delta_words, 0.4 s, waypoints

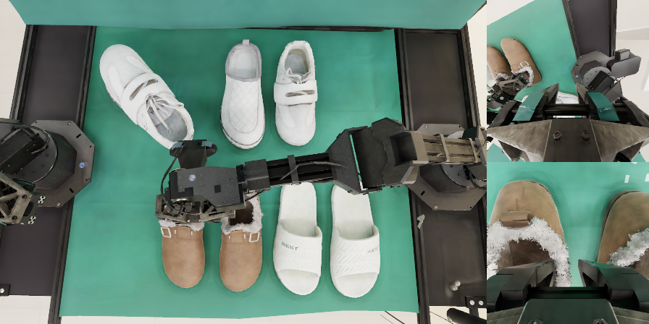R -87 708 32, 6 99 -15, 100 -5 3, 26. L -353 520 52, 1 100 1, -95 0 33, 37. Camera 767, 0 98 21, 100 0 0

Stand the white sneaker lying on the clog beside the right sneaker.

R left 10 up 74 away 18 tipaway 2 ccw 2 tipleft 6 open 1 L right 0 tipaway 0 open 1
